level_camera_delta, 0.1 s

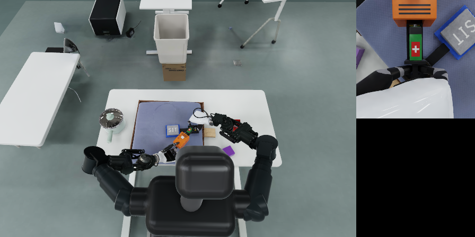R 74 1082 568, -17 96 -20, -77 0 63, 7, tips 9 160 160, 7 185 170, -6 152 121, -27 157 118, -48 161 114. L -13 1079 461, 65 -21 73, 15 98 16, 41, tips 37 121 189, 41 177 195, 43 128 145, 61 132 143, 79 133 137. Camera 1241, -1 86 50, 100 1 0

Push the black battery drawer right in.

R500500500500500500493i500500500l500500500 L500500500500500500459t500500500i500499500
